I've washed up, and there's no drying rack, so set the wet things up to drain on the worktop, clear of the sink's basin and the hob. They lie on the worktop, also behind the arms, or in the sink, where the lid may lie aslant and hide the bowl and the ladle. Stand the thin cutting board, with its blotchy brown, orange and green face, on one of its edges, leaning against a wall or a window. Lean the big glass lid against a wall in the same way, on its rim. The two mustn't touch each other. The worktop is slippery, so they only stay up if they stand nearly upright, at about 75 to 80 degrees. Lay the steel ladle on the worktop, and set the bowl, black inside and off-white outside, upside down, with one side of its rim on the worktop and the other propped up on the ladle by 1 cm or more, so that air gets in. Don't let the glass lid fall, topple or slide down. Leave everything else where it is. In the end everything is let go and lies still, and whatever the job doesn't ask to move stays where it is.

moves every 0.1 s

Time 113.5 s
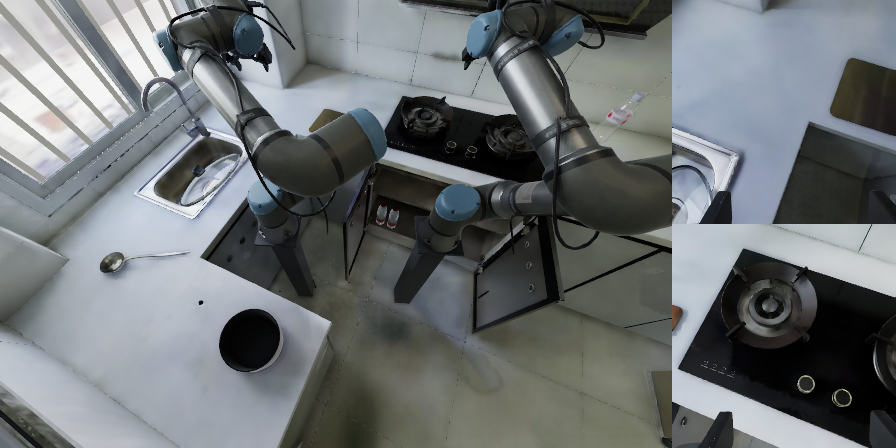C559 R608620464504588546600498495087 L427621476502588547600502493087

L493504502499497499500
L472515508495490496500
L443531514490480493500
L414550516485470489500
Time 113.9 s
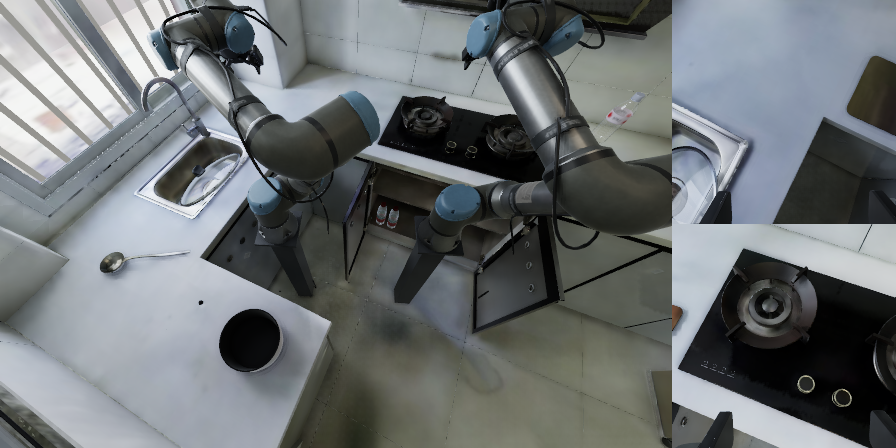C559 R608620464504588546600498495087 L414628479500592540599496509087

L394566510482462487500
L381582499479456486500
L378593485478453486500
L422563486485470491500
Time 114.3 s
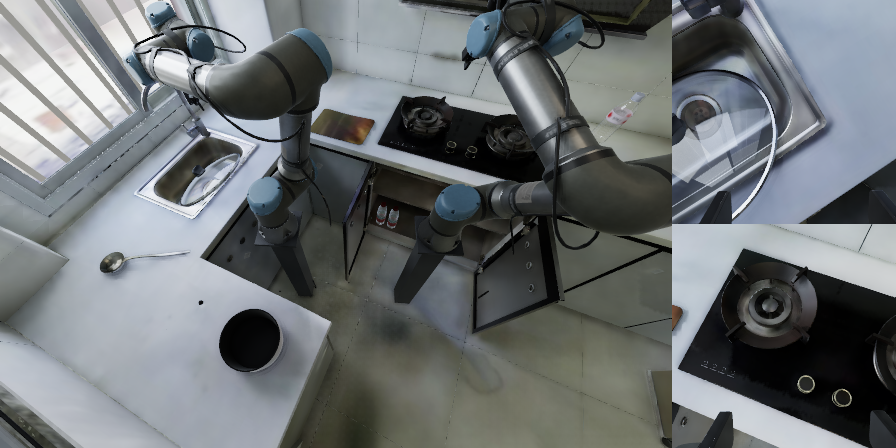C559 R608620464504588546600498495087 L373658478502599516579489560087

L428566476486470491500
L427575466484468491500
L411601449479458489500
L432588449481466491500
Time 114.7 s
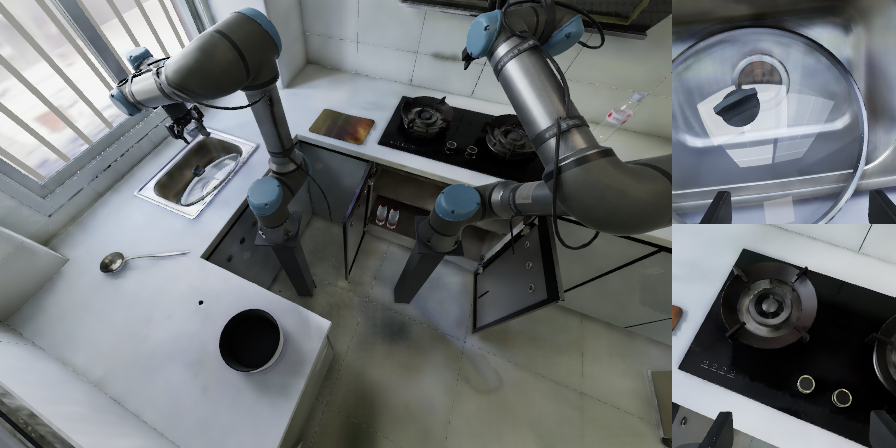C559 R608620464504588546600498495087 L349682467509600499551496586087

L454569456485474493500
L473543471491484496500
L488519487496493499500
L496505497
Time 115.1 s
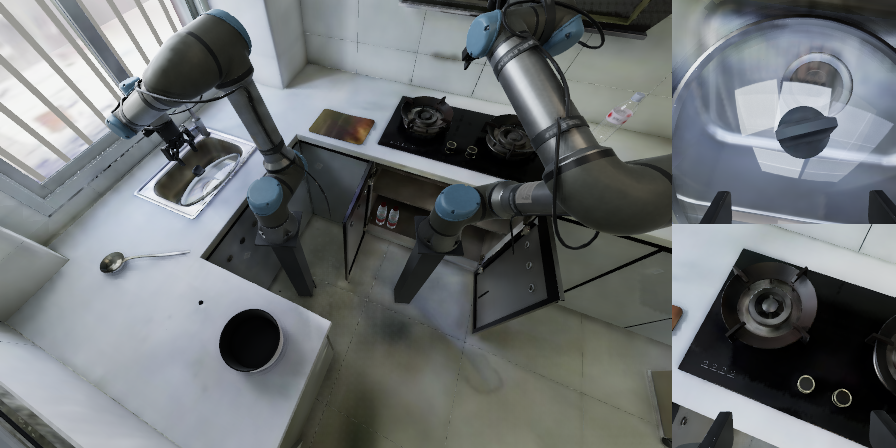C559 R608620464504588546600498495087 L337701455517598489528506596087

hold
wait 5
L497514501498497501500
L493545504495491503500
L491573506492485505500
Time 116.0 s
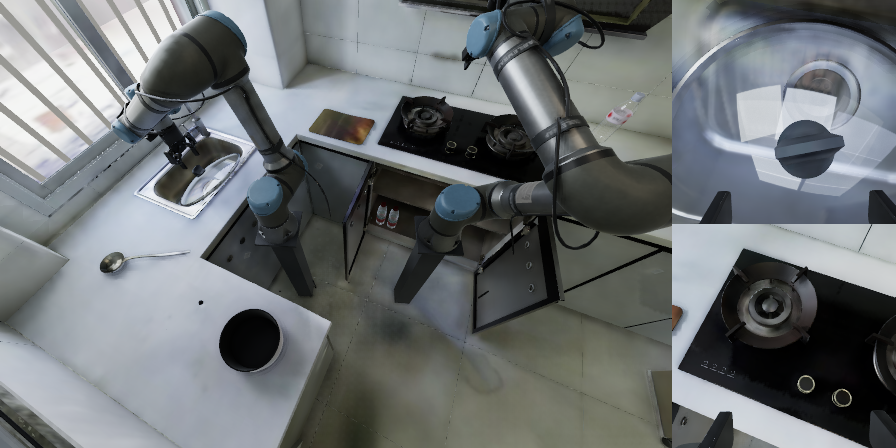C559 R608620464504588546600498495087 L336707455516598487524509597087

L494568505492486505500
L498537502495493503500
L500510500
hold
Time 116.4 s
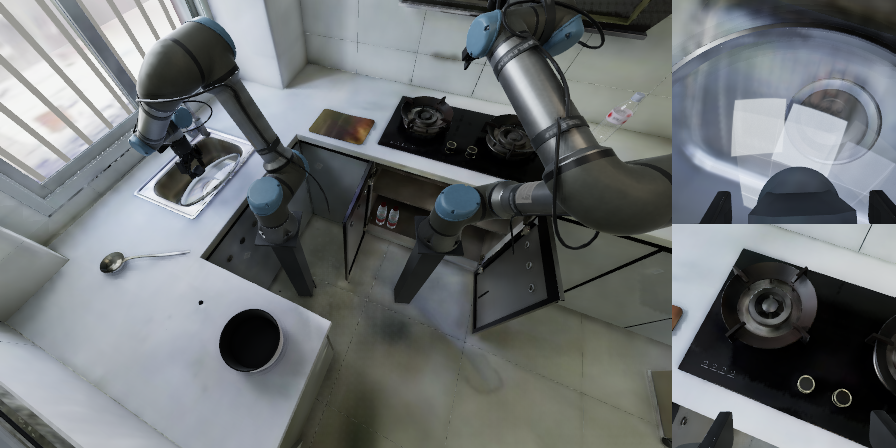C559 R608620464504588546600498495087 L334724456513597481513517598087

hold
hold
L499498500501500500460
L499497501501500500460
L499497501500500500460
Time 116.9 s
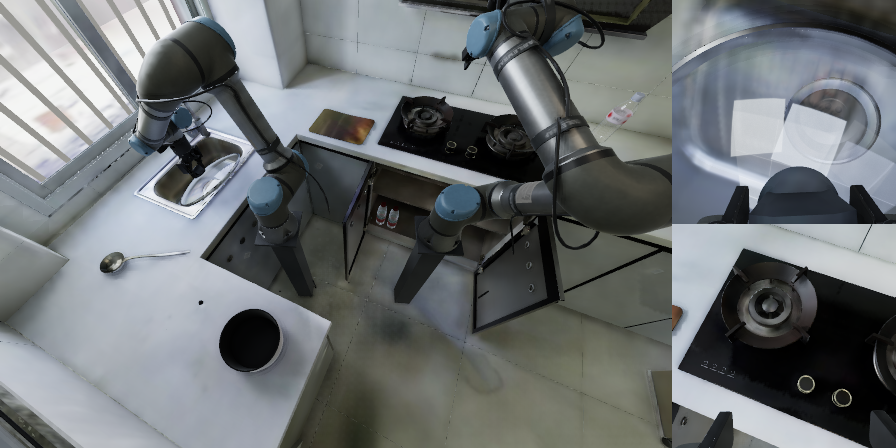C559 R608620464504588546600498495087 L334724456514597482513516598063

L500498501500500500460
L499498500500500500460
L499499500500500500460
L499499500500500500460
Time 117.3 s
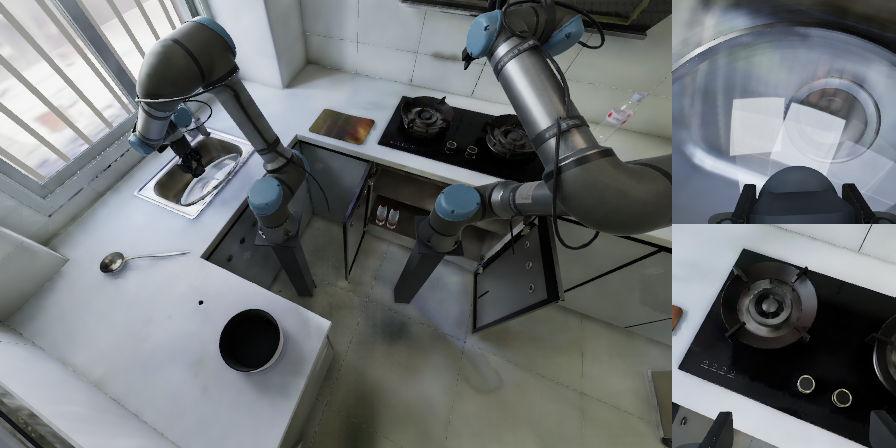C559 R608620464504588546600498495087 L334724456514597482513517598058

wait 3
L504478502503501500490
L518434502508504498490
L535394501512507497490
L537402499511507497490
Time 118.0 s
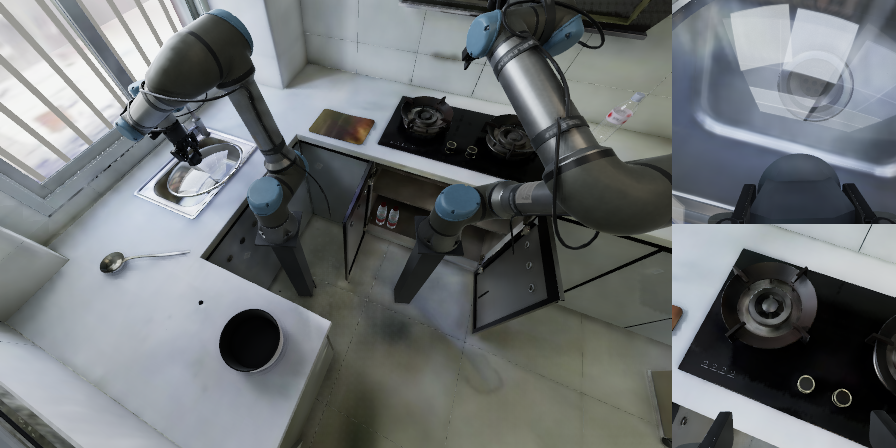C559 R608620464504588546600498495087 L342700457516598490519507598059

L521447499506504499490
L506485499
hold
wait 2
L503499510502503500490
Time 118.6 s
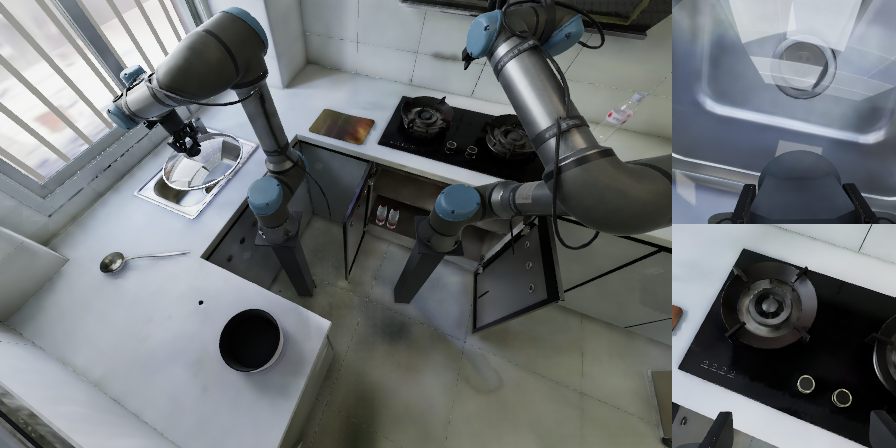C559 R608620464504588546600498495087 L346691457516598493521503598059

L513498538508512501490
L530495578517525502490
L554490612525538503490
L582483633531548504490
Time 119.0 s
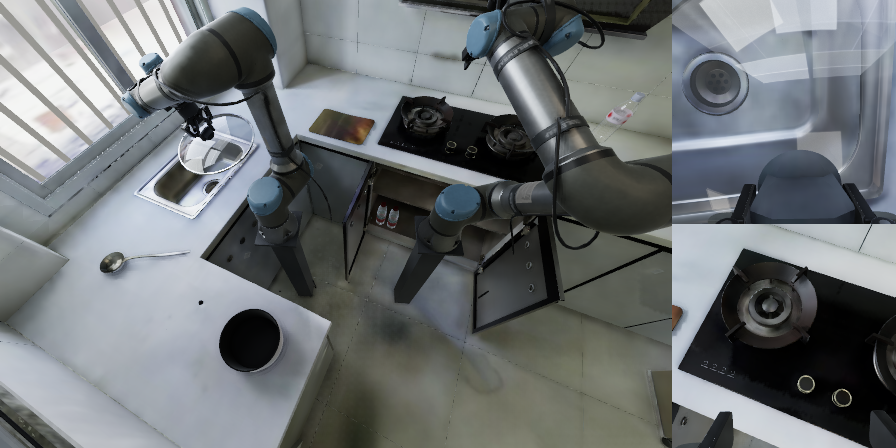C559 R608620464504588546600498495087 L359689486514598510553484583059

L562487590521533503490
L581482590523537502490
L607475592527544502490
L598476583525539501490
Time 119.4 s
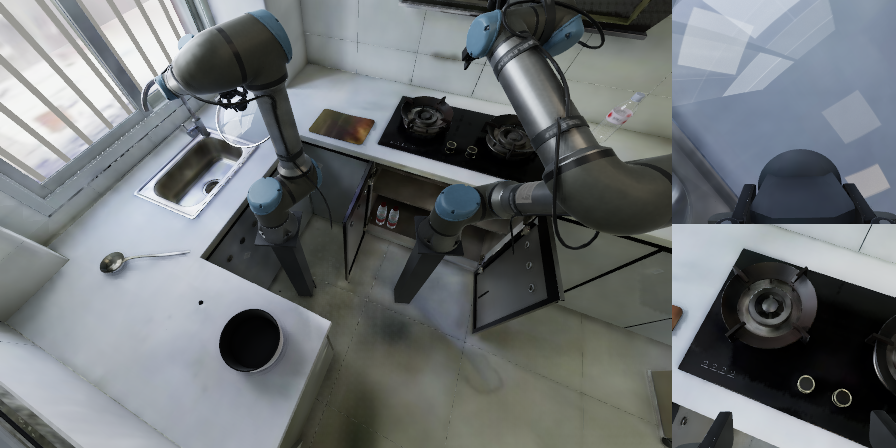C559 R608620464504588546600498495087 L393681521523592533586465537059

L604472565524537502490
L615468555526539502490
L608471549523535501490
L590475529519528500490
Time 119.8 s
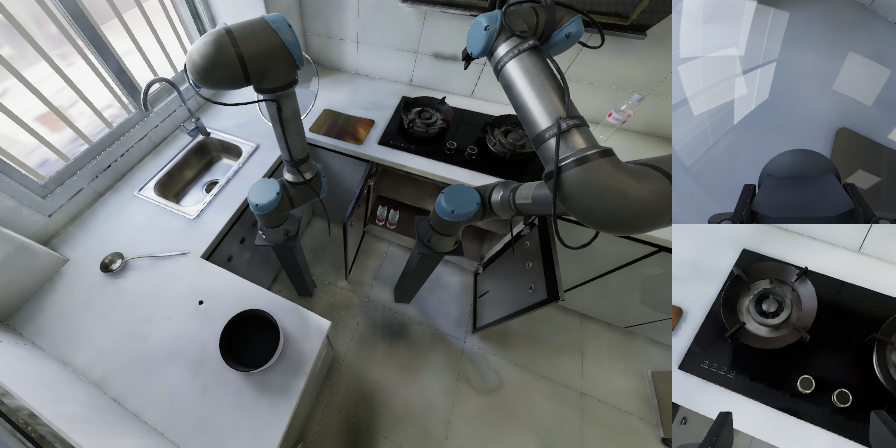C559 R608620464504588546600498495087 L429671540538581544592464487059

L579478518516524500490
L583476517517525499490
L536489506507511500490
L508497502502503500490
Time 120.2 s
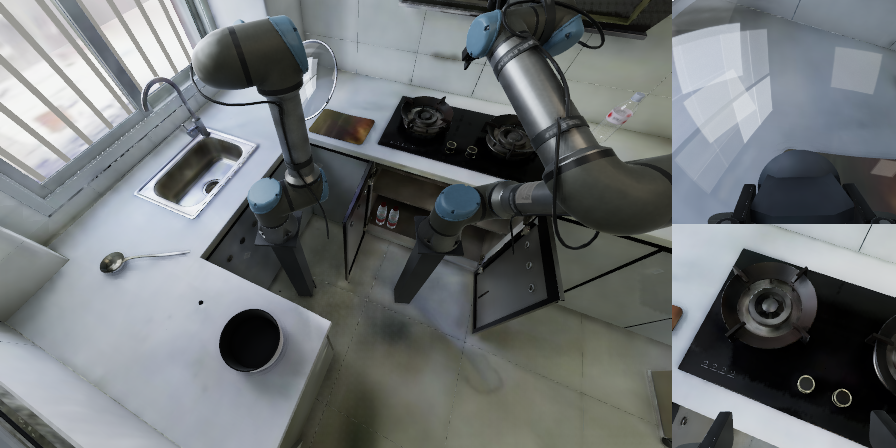C559 R608620464504588546600498495087 L451665544549574546586467461059

hold
hold
hold
L501499507502501501490
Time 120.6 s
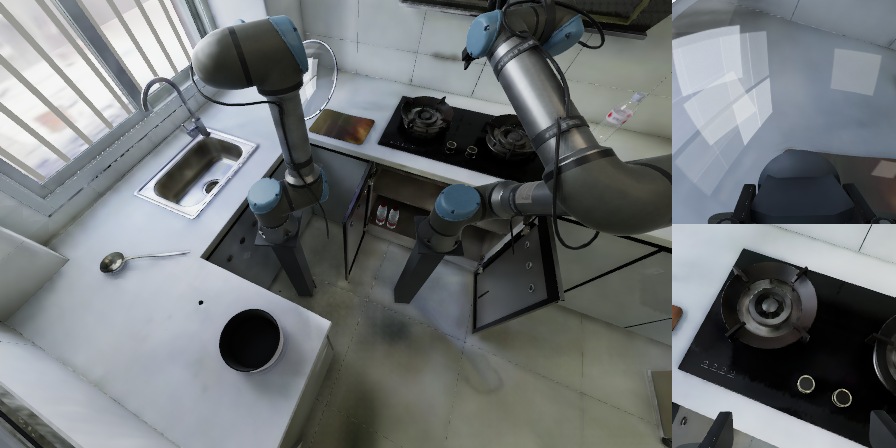C559 R608620464504588546600498495087 L451665544549574546586467461059

L503495524507506504490
L507491548515512508490
L514487571524519513490
L524487587531524517490
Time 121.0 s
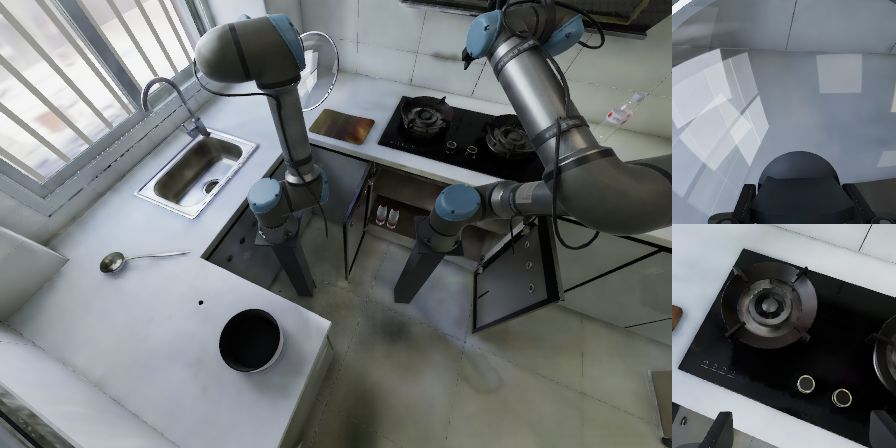C559 R608620464504588546600498495087 L454662563549569553581488442059

L535488597536528520490
L548492600540530523490
L560497597544531524490
L572503588546530525490
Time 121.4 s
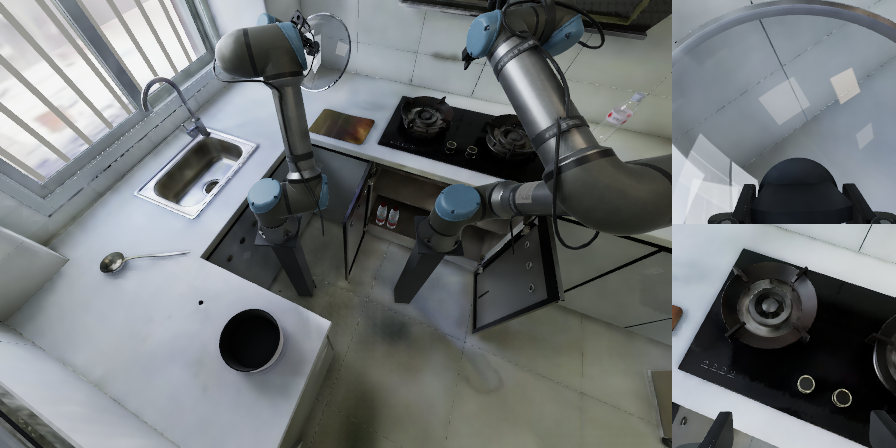C559 R608620464504588546600498495087 L472659598554552566550543425059

L580510574546529525490
L585516556545526524490
L583520539543522522490
L577522523539518519490
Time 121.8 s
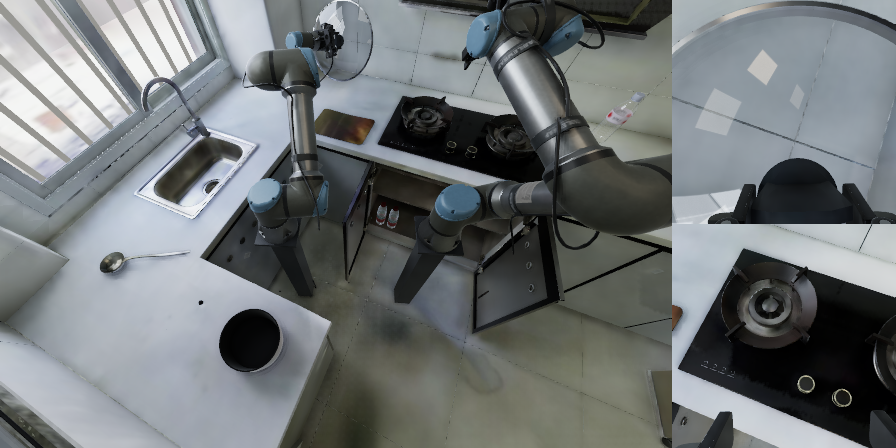C559 R608620464504588546600498495087 L501665618564530571509588454059

L566521512533514515490
L551518504525511511490
L532511500516507507490
L515505499507503503490
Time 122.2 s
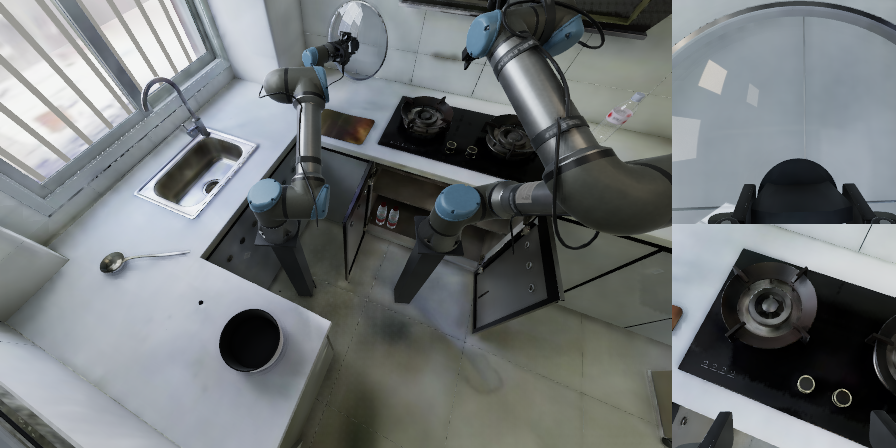C559 R608620464504588546600498495087 L518671620569519570492598481059

L504501499
hold
hold
hold
L504504506500496501490
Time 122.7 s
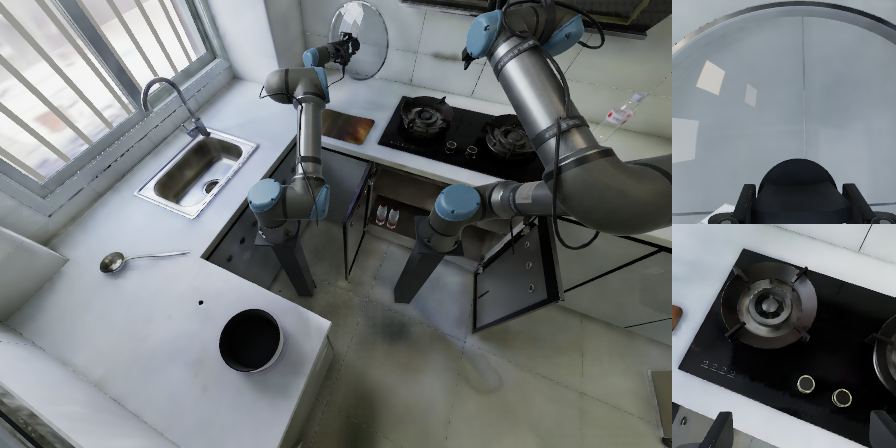C559 R608620464504588546600498495087 L519671620569518570492598482059

L511511517500489503490
L513514520500486504490
L509509512500491502490
L502503503
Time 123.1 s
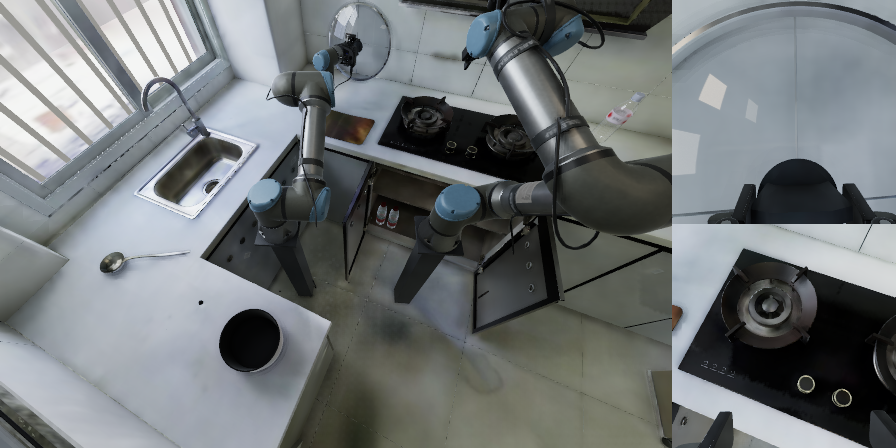C559 R608620464504588546600498495087 L522675625559520578491598481059

hold
hold
hold
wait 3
L500500500500500500529
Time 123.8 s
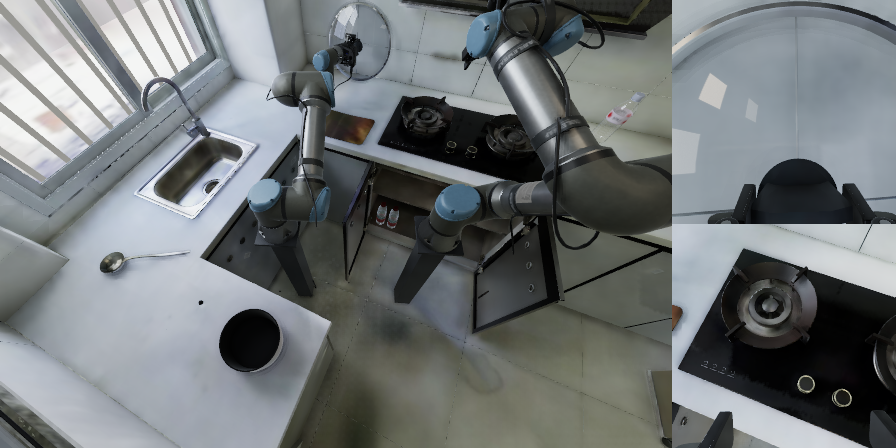C559 R608620464504588546600498495087 L522675625559520578492598481059

L500500500500500500529
L500500500500500500529
L500500500500500500520
L500502500499500500507
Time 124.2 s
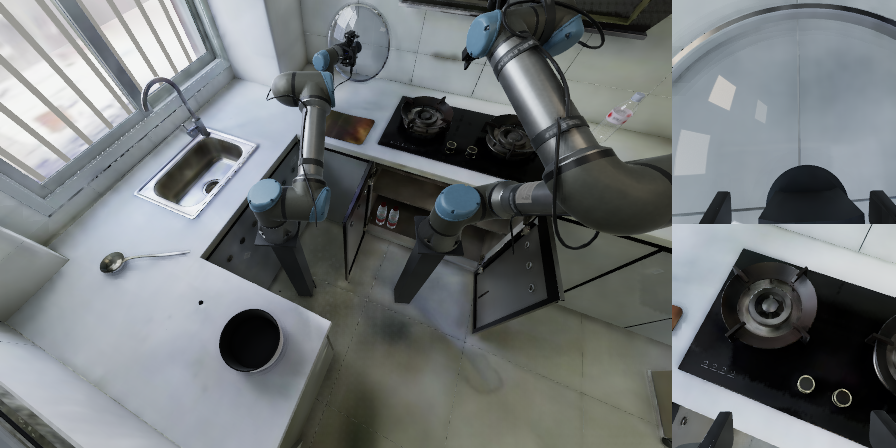C559 R608620464504588546600498495087 L522674625559520578492598482087

hold
hold
hold
hold
L491499496498500500500
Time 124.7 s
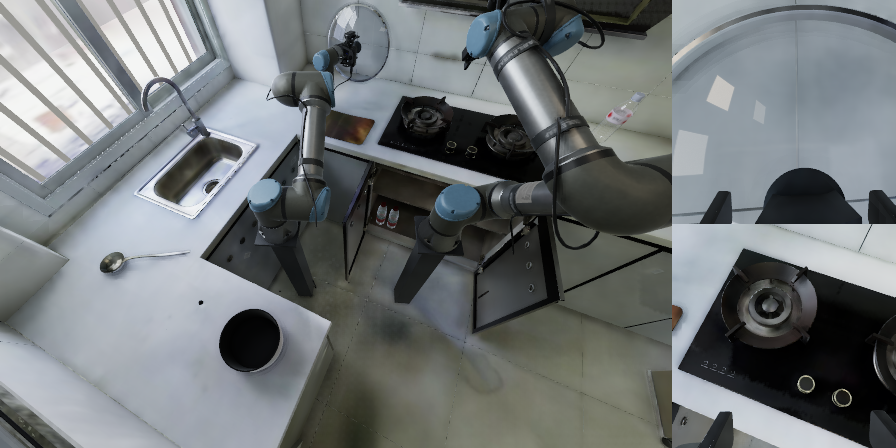C559 R608620464504588546600498495087 L522675625559520578492598481087

L471495484493498498500
L454491472490497496500
L458490471490497495500
L478494484495499497500
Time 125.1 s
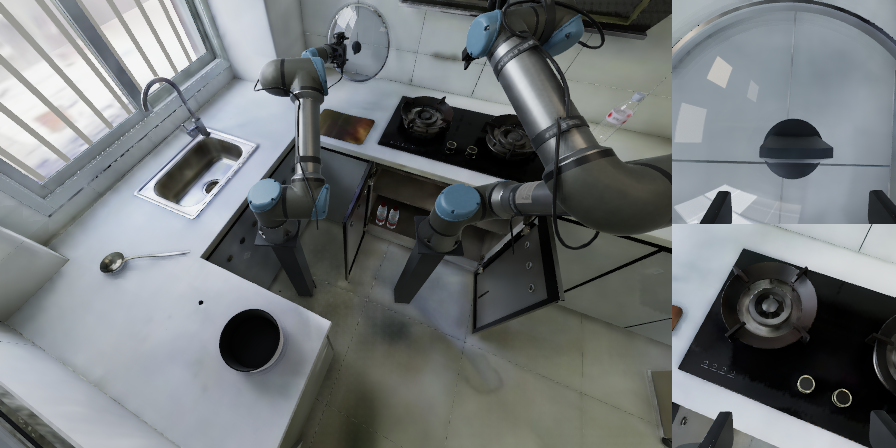C559 R608620464504588546600498495087 L509673617558526577497595470087

L495497495
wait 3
L501500500499499500500
L502504501495498498500
L504510500489496495500
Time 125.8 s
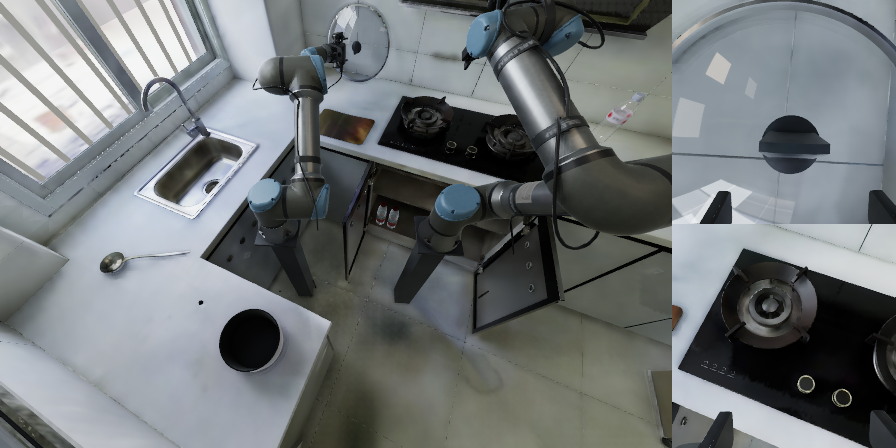C559 R608620464504588546600498495087 L508674616557529577499594465087

L507517499482494492500
L509522497477491490500
L511528494472488489500
L511533489468485489500
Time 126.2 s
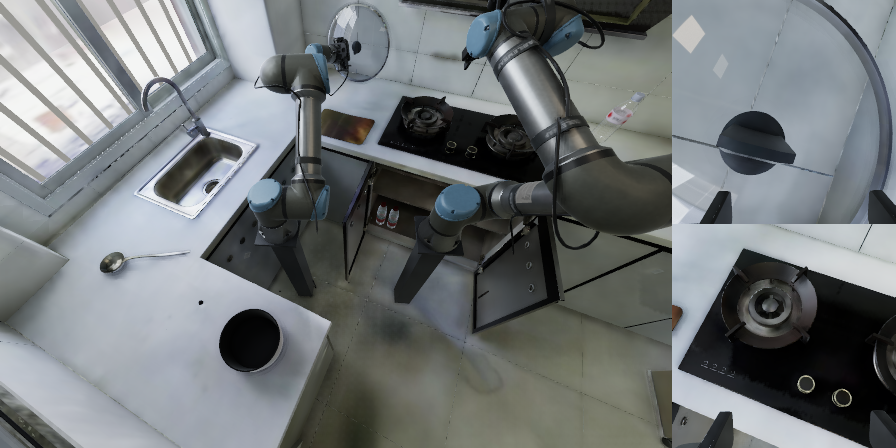C559 R608620464504588546600498495087 L511683615553545572516578440087

L511537483465482490500
L511540475464480491500
L510541467463477492500
L508541459463476494500
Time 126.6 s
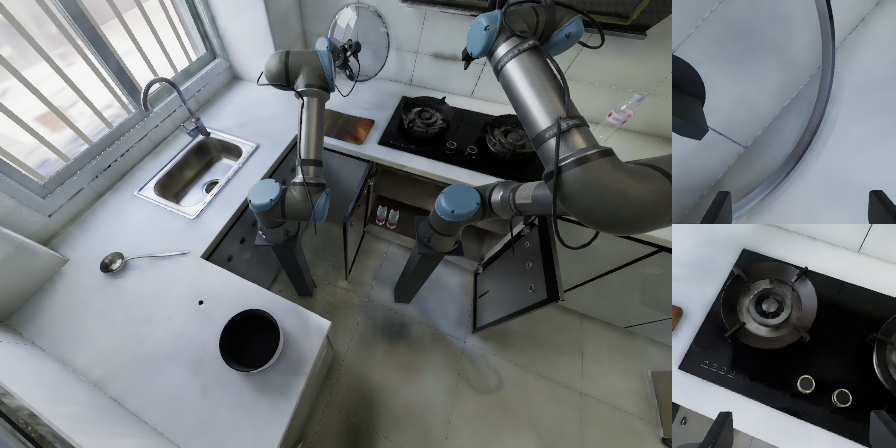C559 R608620464504588546600498495087 L515698605542570558542541419087

L505540453464474497500
L503537446466474500500
L500532442468473503500
L497527439470475505500
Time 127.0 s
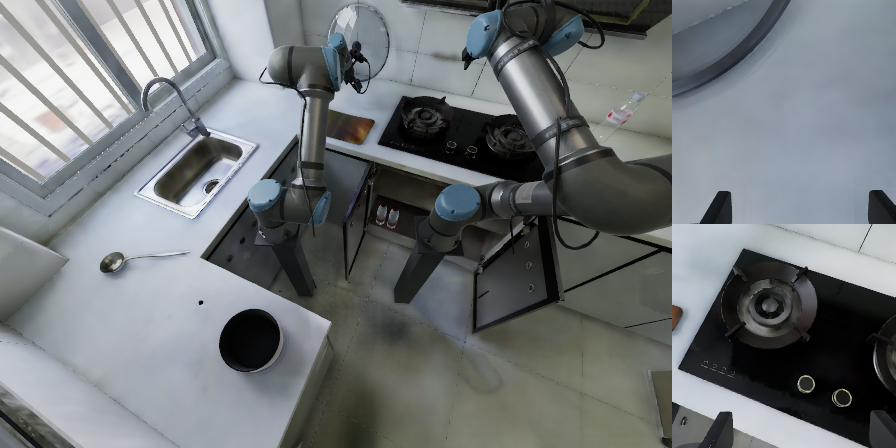C559 R608620464504588546600498495087 L515711586526591534569507428087

L494521439473476508500
L493516440476478509500
L492511444480480510500
L492507450484483509500
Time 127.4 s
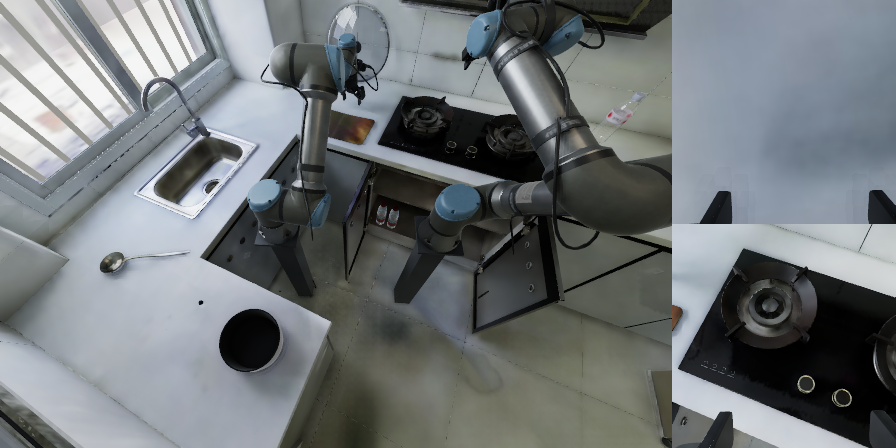C559 R608620464504588546600498495087 L513717564509599510586498449087

L492503459488487509500
L494501469491490507500
L496500481495494505500
L499500492498498502500
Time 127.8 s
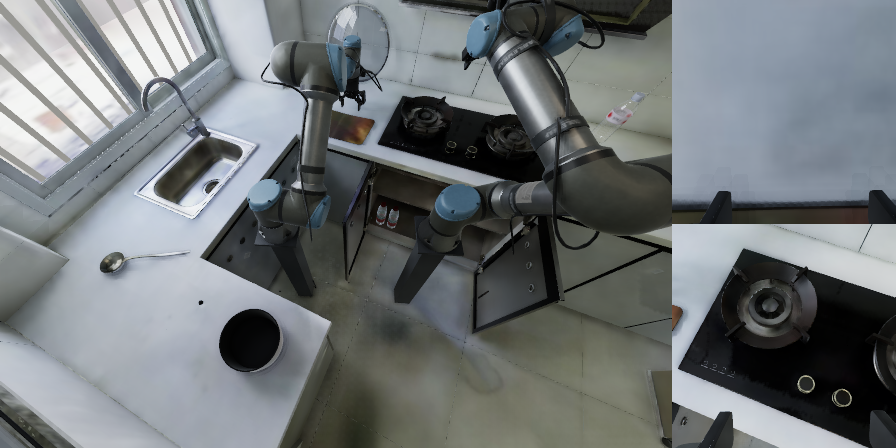C559 R608620464504588546600498495087 L510718554500600500591500459087

hold
hold
hold
hold
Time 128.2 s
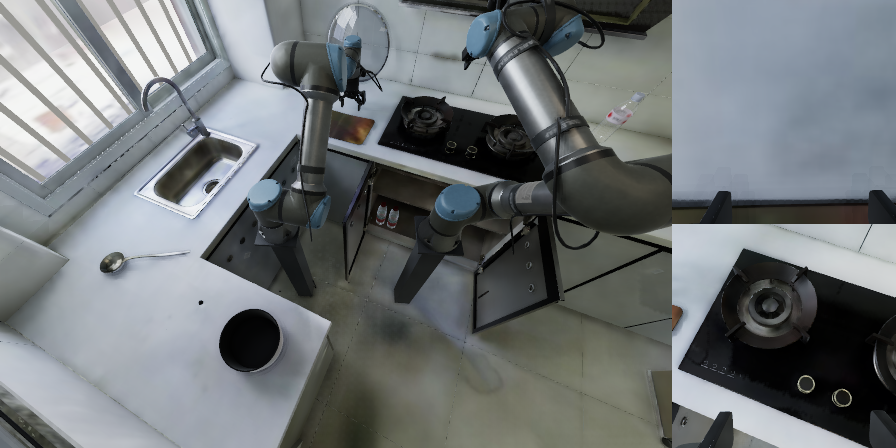C559 R608620464504588546600498495087 L510717554500600500591500459087

L500501500500500500460
L500503500500500500460
L500504500500500500460
L500505500499499500469
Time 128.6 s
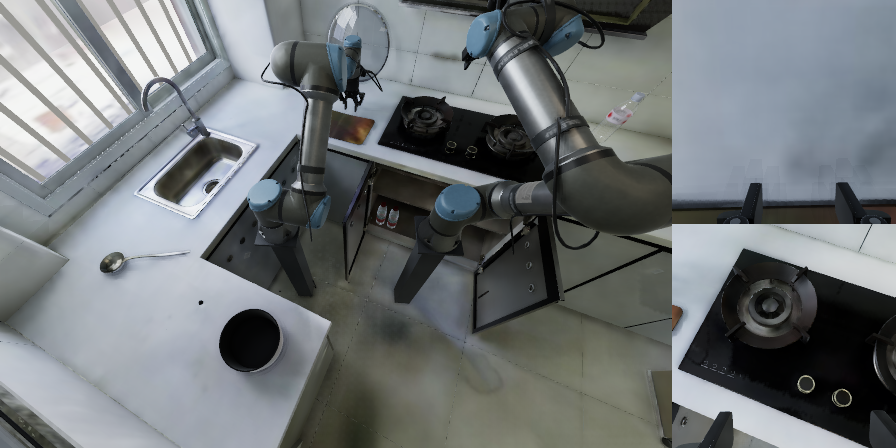C559 R608620464504588546600498495087 L510718554500600501591500459048

L500506500499499500485
L500506500499499500492
L500505500
L500505500
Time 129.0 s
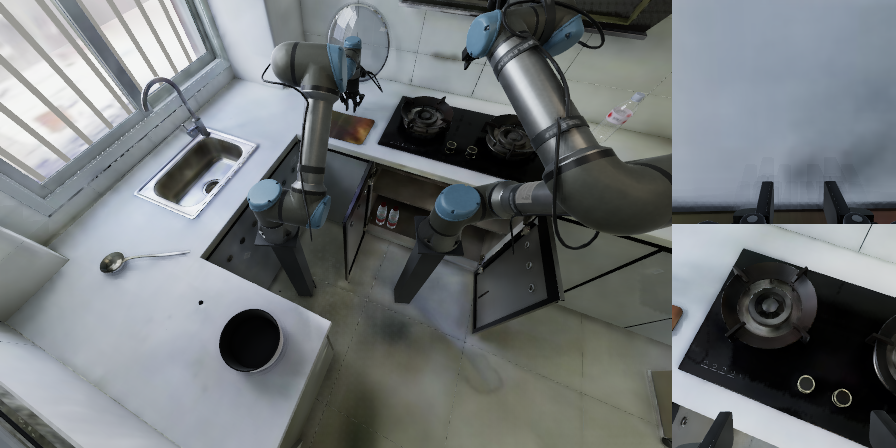C559 R608620464504588546600498495087 L511719554500600500592500460036

L500505500
L500505500
L500505500
L500505500
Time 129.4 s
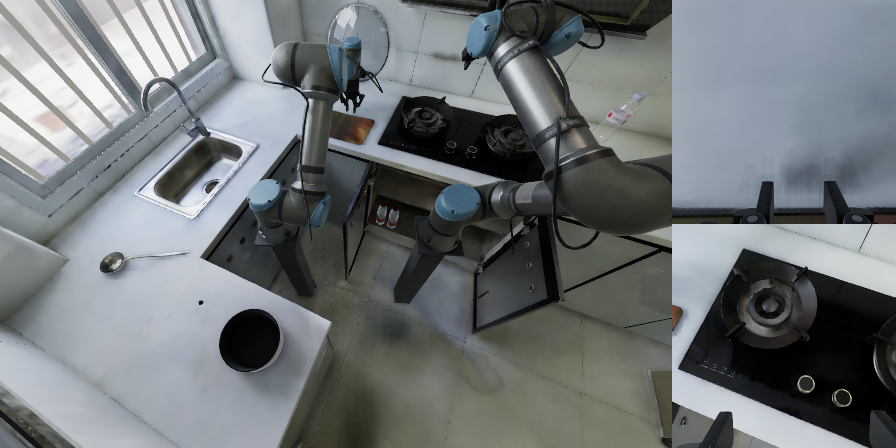C559 R608620464504588546600498495087 L511719554500600500592500460036

L500506500
L499506500
L500505500
L500504499
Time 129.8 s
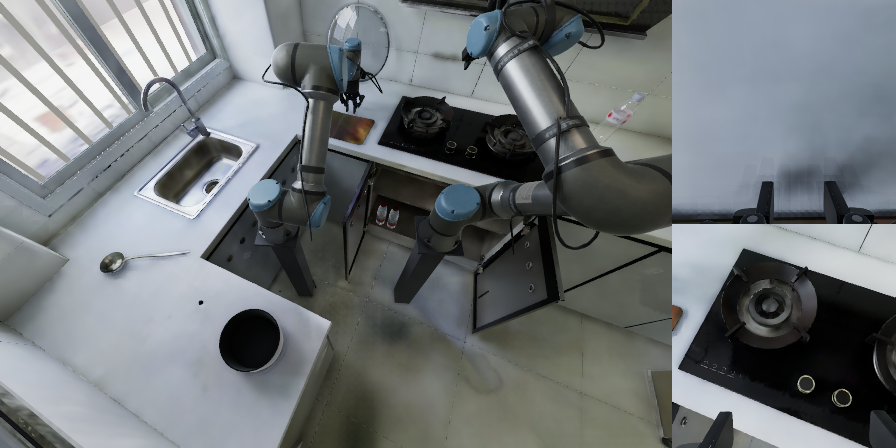C559 R608620464504588546600498495087 L511720555500600500592500460036

L499503499
L499503499
L500502500
L500502500
L500502500
L499503499
L499503499
L500502499
